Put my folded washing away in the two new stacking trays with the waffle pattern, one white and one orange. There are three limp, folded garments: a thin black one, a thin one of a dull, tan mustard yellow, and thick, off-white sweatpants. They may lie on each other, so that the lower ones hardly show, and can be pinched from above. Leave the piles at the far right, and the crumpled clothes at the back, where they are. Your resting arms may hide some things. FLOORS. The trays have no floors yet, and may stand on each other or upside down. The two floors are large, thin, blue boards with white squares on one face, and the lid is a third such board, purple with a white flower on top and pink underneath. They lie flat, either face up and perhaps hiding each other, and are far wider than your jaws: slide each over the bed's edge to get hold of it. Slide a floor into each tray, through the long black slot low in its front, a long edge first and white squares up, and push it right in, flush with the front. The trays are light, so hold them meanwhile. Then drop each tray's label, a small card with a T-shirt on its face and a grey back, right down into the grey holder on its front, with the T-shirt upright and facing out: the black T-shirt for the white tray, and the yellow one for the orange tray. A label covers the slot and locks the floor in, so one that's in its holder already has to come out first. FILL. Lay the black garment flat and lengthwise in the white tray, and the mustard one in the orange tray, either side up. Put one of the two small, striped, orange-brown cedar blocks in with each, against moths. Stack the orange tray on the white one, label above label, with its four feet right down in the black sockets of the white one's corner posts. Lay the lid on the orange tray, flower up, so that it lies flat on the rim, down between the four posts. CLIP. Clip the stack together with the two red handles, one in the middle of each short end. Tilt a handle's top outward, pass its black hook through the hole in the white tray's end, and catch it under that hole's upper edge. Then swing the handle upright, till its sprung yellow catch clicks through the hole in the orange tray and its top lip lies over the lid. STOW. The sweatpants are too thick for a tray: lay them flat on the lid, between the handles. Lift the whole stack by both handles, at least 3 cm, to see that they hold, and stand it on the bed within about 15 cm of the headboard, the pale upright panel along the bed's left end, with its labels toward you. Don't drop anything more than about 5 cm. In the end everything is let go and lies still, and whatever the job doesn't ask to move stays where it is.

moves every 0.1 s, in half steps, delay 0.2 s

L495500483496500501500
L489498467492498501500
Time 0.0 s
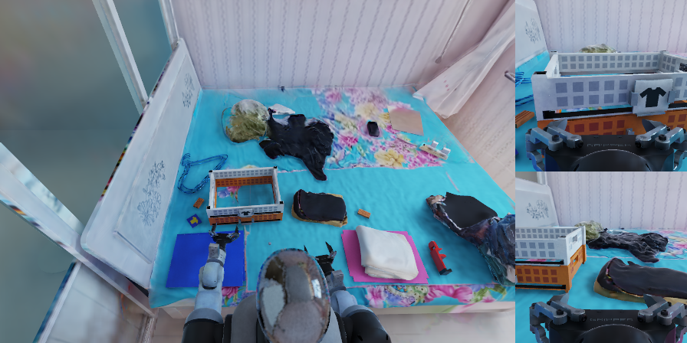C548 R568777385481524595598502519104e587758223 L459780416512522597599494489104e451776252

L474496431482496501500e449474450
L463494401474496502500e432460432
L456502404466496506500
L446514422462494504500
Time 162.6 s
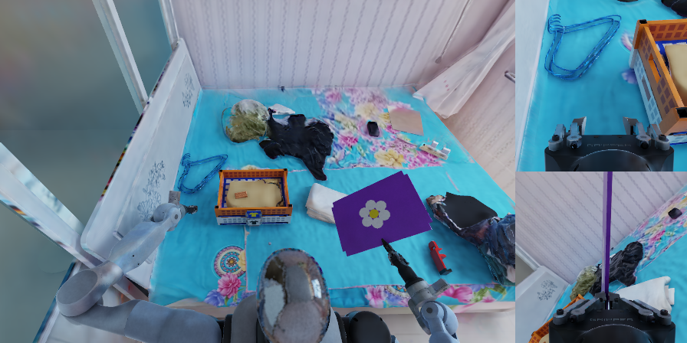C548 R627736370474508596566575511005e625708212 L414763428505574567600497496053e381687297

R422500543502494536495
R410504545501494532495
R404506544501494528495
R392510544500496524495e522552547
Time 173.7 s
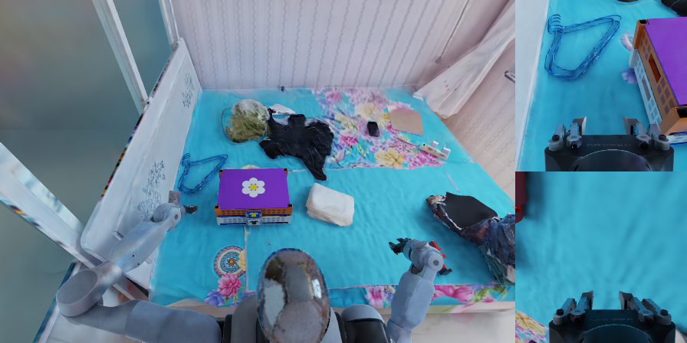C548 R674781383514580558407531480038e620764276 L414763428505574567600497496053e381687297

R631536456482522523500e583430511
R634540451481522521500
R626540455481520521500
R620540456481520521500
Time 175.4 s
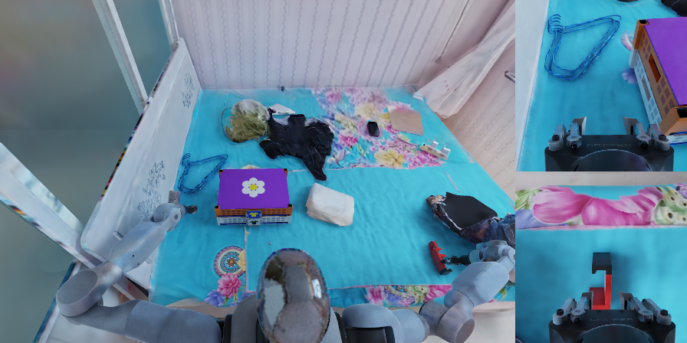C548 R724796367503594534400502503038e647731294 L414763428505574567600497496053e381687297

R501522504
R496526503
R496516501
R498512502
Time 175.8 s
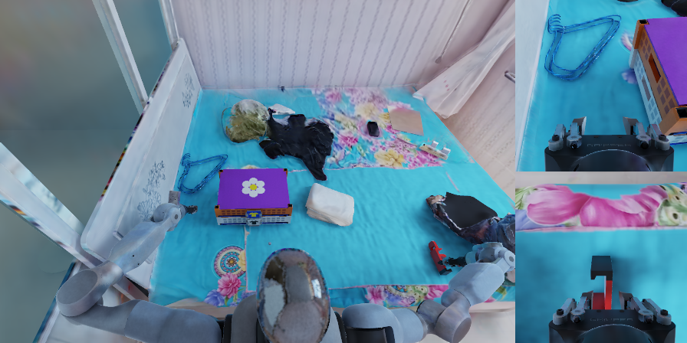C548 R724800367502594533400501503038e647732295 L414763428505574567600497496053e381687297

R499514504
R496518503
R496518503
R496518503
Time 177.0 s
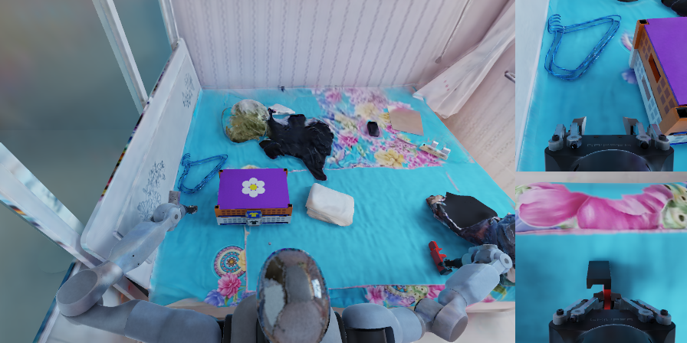C548 R724804368502594533400502502009e646733296 L414763428505574567600497496053e381687297

hold
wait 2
R498482500
R498464500
R477436510505492493492
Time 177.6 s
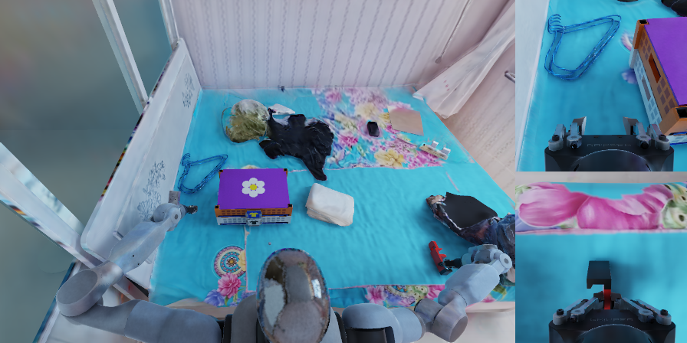C548 R723804368502594533400501502009e646734294 L414763428505574567600497496053e381687297

R454418518510486486492
R414430529516474475492
R386442535521466468492
R372446537521464468492 Le503484504
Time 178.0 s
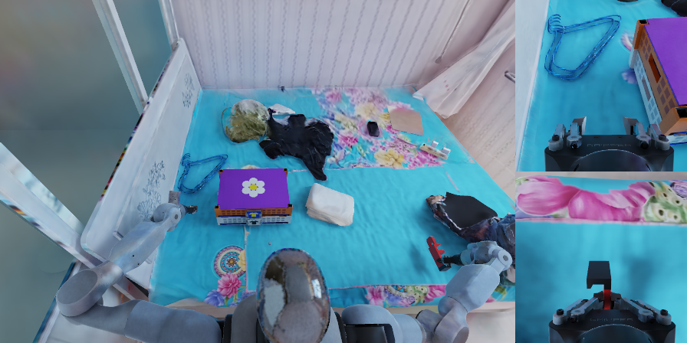C548 R713792371506592539401509494009e642741285 L414763428505574567600497496053e381687297

R377438539523464468492 Le503482504
R377438541523464468492 L516494499505504503489
R372444537521464470492e448540442 L534490498509508507489
R373442539523464470492e453532447 L571484490521516515492
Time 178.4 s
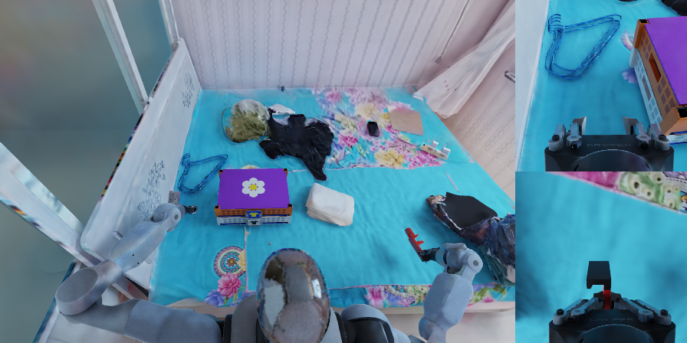C548 R687784377512583555409531473009e630756270 L415762429505573568600498495051e381686298

R370446538521466468492 L599476488530524519500
R364452537521466470492 L624480475530530521500
R366450538521464470492 L622480476530530523500
R366456536521464470492 L632482474531532525500
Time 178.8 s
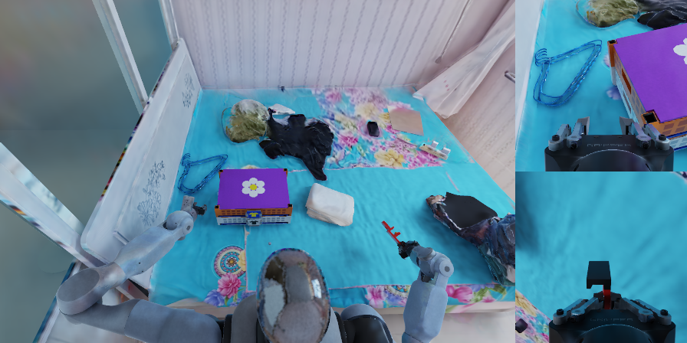C548 R661774385513570570426554460009e619763261 L433755429506558581597515481043e381686299

R364458537523464470492 L634484474533532525500
R362464535521464470492 L631494468533532525500e517516552
R364466535521464470492 L626502465531532525500e520524558
R362470535521464470492 L625510461528532524500
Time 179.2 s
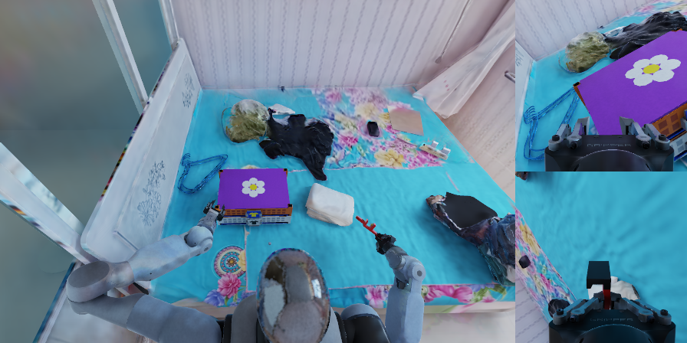C548 R635767392508556582451574454009e611766254 L459747425516537591586541469043e384687307

R360476533520464472492 L623514461531532525500
R358476534522464472492 L618526456531530525500
R360476533522464472492e494504501 L616532452529530526500e545540574
R355480532520462472492e500506514 L613540451529530528500e548548567
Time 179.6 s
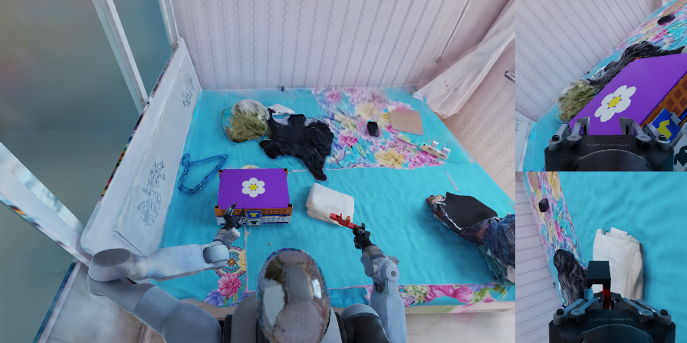C548 R608761400498541591480589459009e608767251 L485745418531517594569564466043e391693321

R358474536522464472492 L608542452531530527500
R364476535522464472492 L606546452531530527500
R365478532520464472492 L600548455529528530500
R389482529516472477492 L585542462525524526500
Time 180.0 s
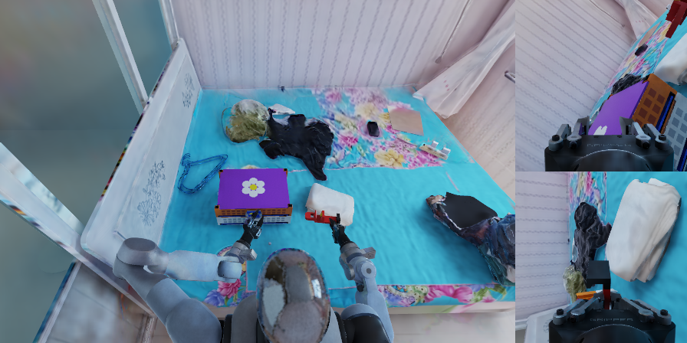C548 R580757407481530594509595472009e609767254 L510749408549501587548583472043e401702334

R407484524515476481492 L568534468520520521500e542522536
R440490516510484486492 L541526481513514516500e526514520
R463494510505490491492 L524522488508508511500
R483494505503494495492 L509512494505504507500
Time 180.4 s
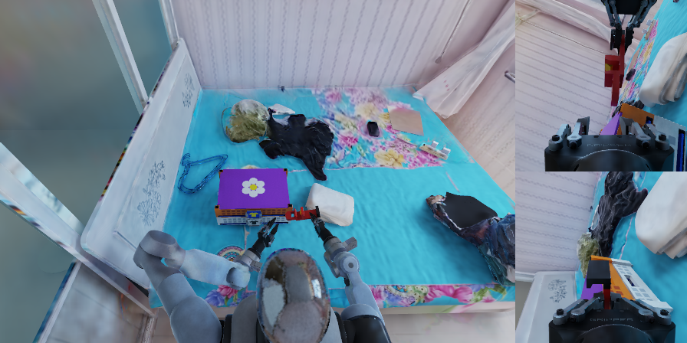C548 R562755411470524592526595484009e612768262 L526754401561495579534592480043e410707343

R494496501 L501514496
L496510501
Re494504499 L496510499
Re494504499 L498508498
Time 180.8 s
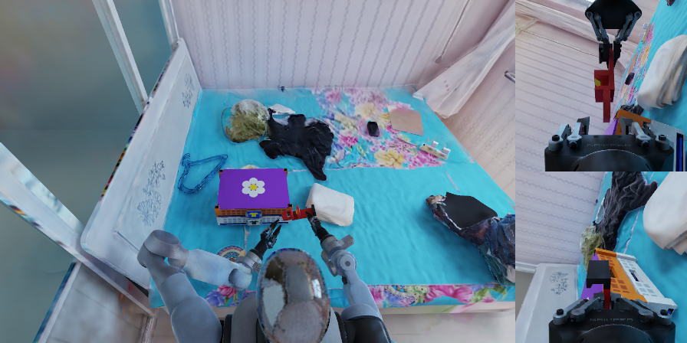C548 R559755412468523592527595485009e612768264 L527755400561494579532593482043e412709344

L498508498
L498504500
L498504500
hold
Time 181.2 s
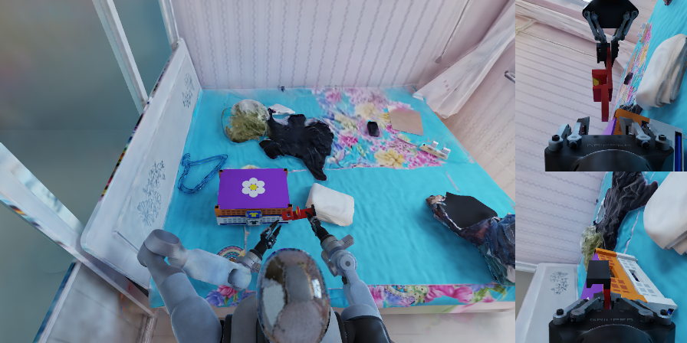C548 R559754412468523592528595486009e612768264 L527755400562495578531593482043e412708344

hold
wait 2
L512500514
L525498528
L528492534
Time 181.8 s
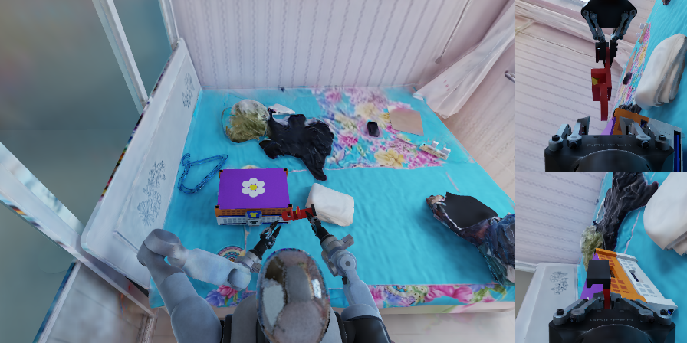C548 R559754412468523592528595486009e612768264 L528757401562496578530593481043e413708345

L521492531
L518494525
L511496514
L508496513500502498500
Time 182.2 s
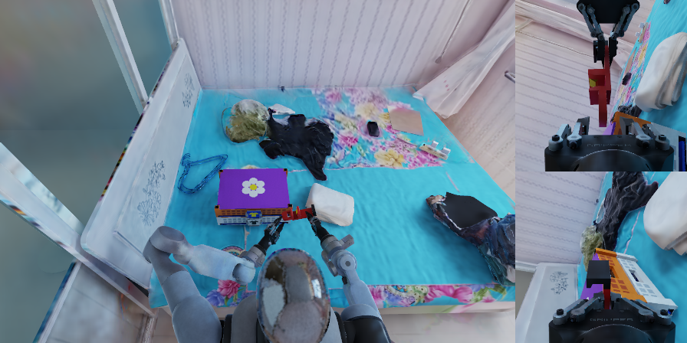C548 R559754412468523592528595486009e612768264 L533756407562496578530594481043e416708347

L508498513
L509494515
L510494513
L510494513
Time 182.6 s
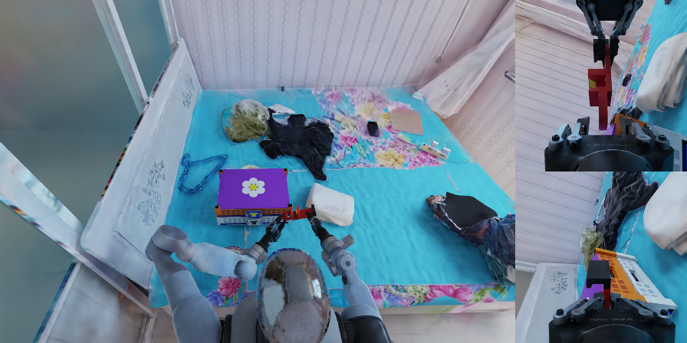C548 R559754412468523592528595486009e612768264 L534756409563496578530593480043e418708349

L510496513
L506496509
L503496504500500500460
L500498502500500500460
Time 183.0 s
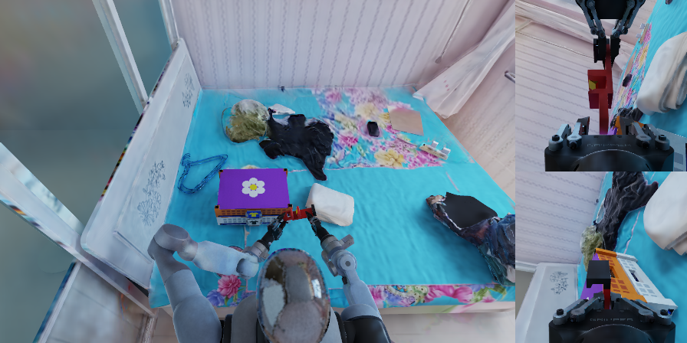C548 R559754412468523592528595486009e612768264 L536756411563496578530593480037e419708349

L500498502502500500469
L500498500500500500488
L500498500500500500489
L500500500500500500489
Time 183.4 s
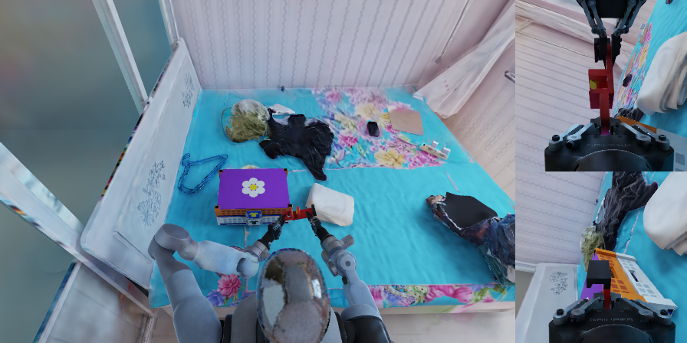C548 R560754412468523592528595486009e612768264 L536755411563496578530593481012e419708350

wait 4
R498500500500500500524
R498500500500500500524
R500500500500500500519
R502500500500500500505
hold
hold
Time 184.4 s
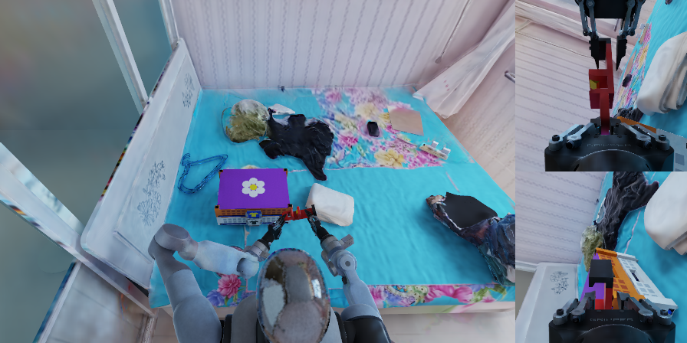C548 R559754412468523592528595486031e612768263 L536756411563496577530593480012e419708350

hold
R505498483
R513492467
R519490442504496497510
R522490425509494494510
R516512422518484485507 L483494505503500506490
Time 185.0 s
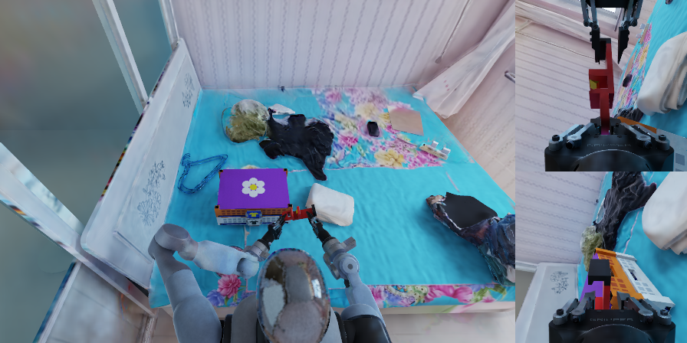C548 R562752404466521592529595489036e614763253 L536755411563496578530593480012e419707349

R508528428529476477500 L465488510504498512490
R511548431530474475500 L417476526507496527490
R513556433528472475500 L390466532510498539490
R514556435530472475500 L367454544513498542490
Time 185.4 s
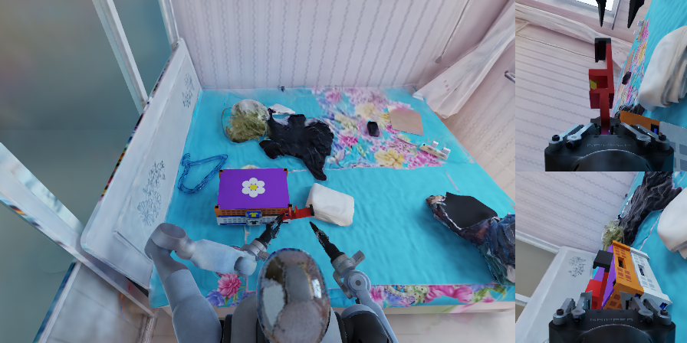C548 R563754390454508589541590513040e619753238 L530754413564500577521596482012e414700346

R514554437532472474500e521462478 L367454542513498544490
R514554437532472474500 L361452543513496544490
R514550439532474472500 L363452543513496544490e438422407
R514550439532474472500 L361452543513496544490e443438402
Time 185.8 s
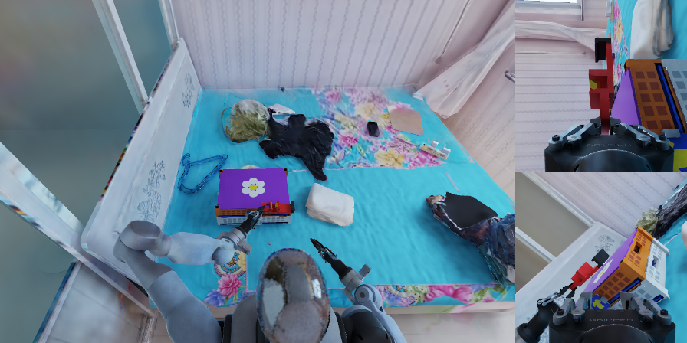C548 R564763375434495575551571549040e624744233 L503745421561515578485599493012e400677331

R512546437534472474500 L360450546515496542490
R512550439532472474500 L360450546515496544490
R510546440532472474500 L358452546513494544490
R510544440534472474500 L358450546513494544490e478472427
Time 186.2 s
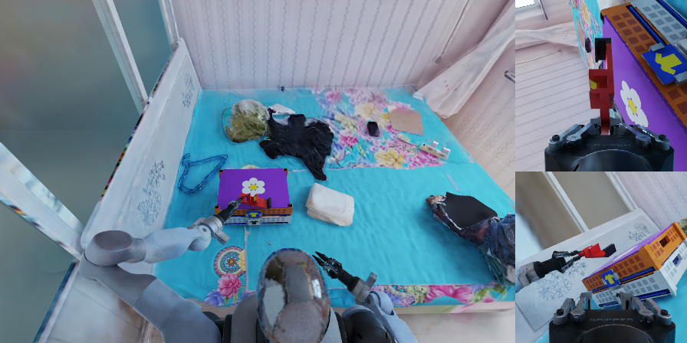C548 R565772361418492557549545575040e629741235 L478738428554526580454589502012e392666315

R510544440534472474500 L358450546515496544490e479482435
R506544448530474473500 L356450546515494542490
R503542457525474469500 L356452546513494542490
R494536466517476467500 L367462544511496541490
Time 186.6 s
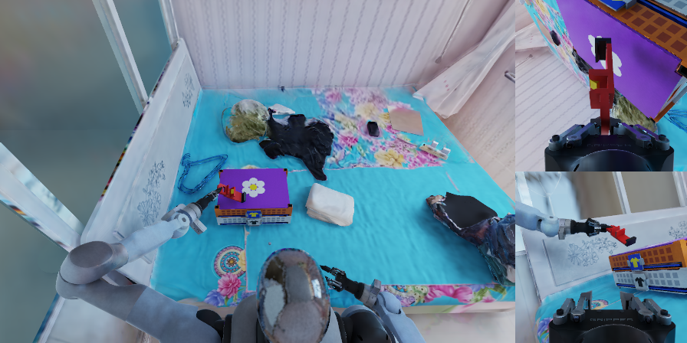C548 R566780349407498538537516591040e633740240 L452731436543534584428569510012e390659305

R490534477510480464500 L378472545509496541490
R480530489505484459500e541452517 L408498546504496536490e515484518
R475530498499488456500e544446521 L431520546499494531490e518490536
R468524503492488455500 L467558544490494524490
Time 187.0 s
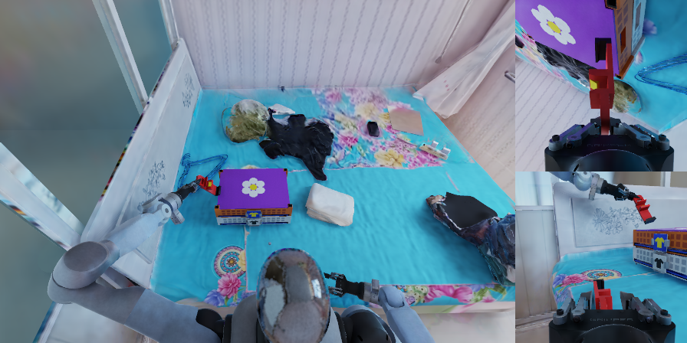C548 R564788346406520527528503596040e638735243 L432728444533539586413549511012e393655305

R465524510490492453500 L493580546485494521490
R467514511493492459500 L518604546480494515490
R469508507493492469500 L532618545478494512490
R479508506495496481500 L534606537481494509490
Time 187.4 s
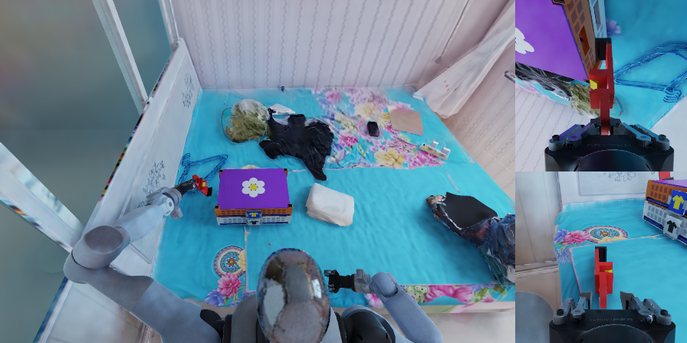C548 R559794348417552520523501597040e645727250 L429743453522551583407537503012e399655318

R486504502498496488500 L530588532485494507490e535536567
R494504499499498494500 L518558521488496504490e521528541
L513534516492498503490
L504512510
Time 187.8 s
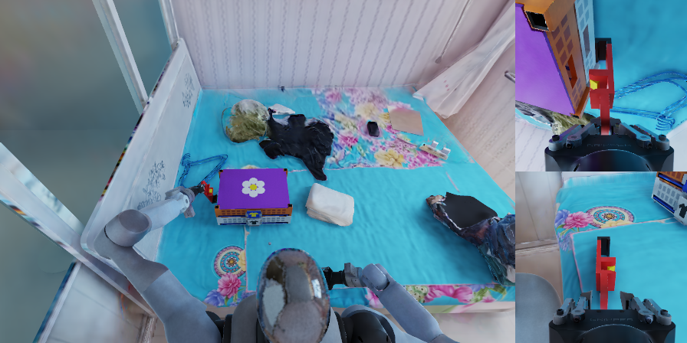C548 R556795348422561516521501598040e648725255 L435762459517562577405532495012e406659331

L503504506
hold
hold
L502498502
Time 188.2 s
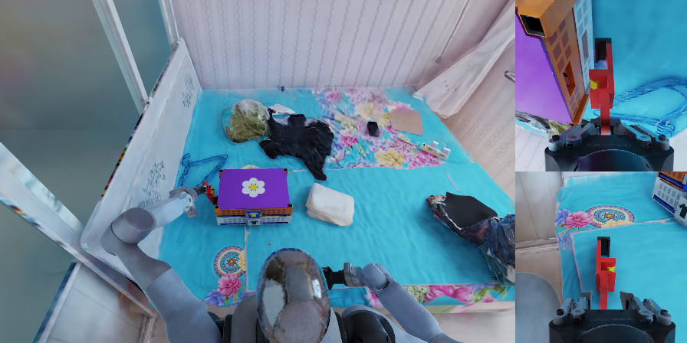C548 R556795348422561516521501598040e648725256 L435764460516563576405531494012e408661334

L502498502
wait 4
R492512501
R486524502
R484528503
R486522502
R490518502
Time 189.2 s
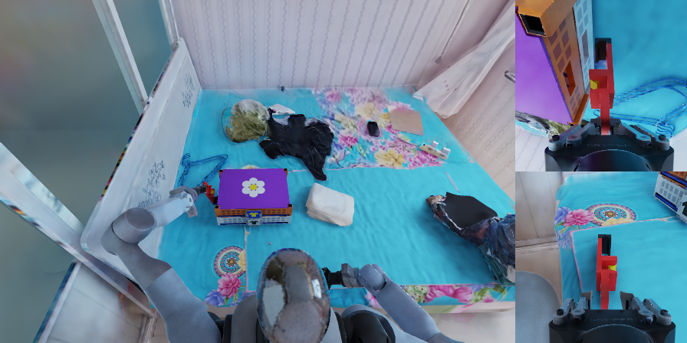C548 R553799348422561516521501598040e648727257 L436763460516563576405531494012e408660334

R496510501
R496510503
R494512503
R492512501
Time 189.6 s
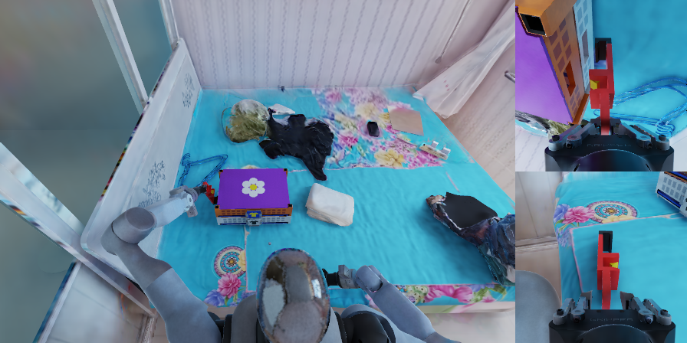C548 R552802349422561516521501598040e647730258 L436763460516563576405531494012e408660334

R492512501
R494512503
R498508502500502500460
R500502502500502500460
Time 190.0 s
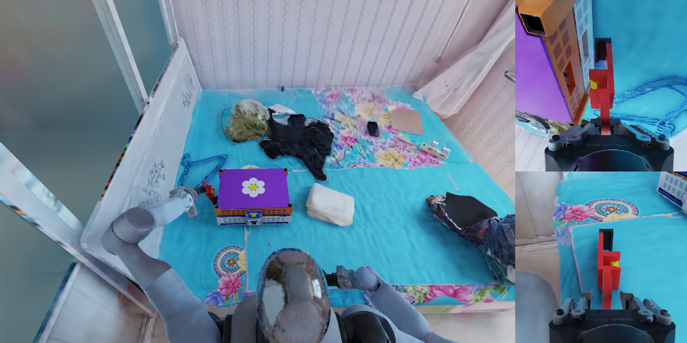C548 R551804349422561516521501598040e646731258 L436763460516563576405531494012e408660334

R500500498500502500471
R500500500500500500489
R500500500500500500488
R500500500500500500488
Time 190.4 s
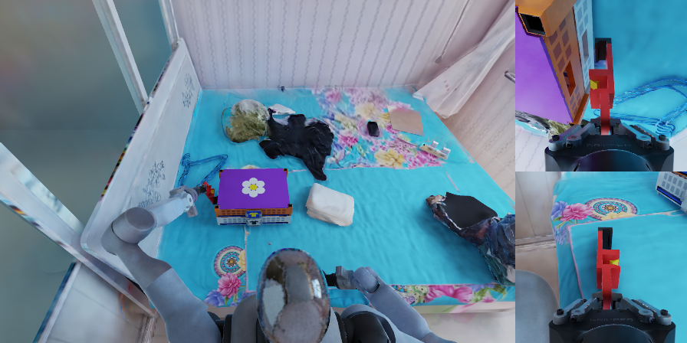C548 R551804349423561517522501598012e646731258 L436763460516563576405531494012e408660334

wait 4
R500482500
R500464500
R508434525507494491490
R516414546511488482490
R526402581522484472490
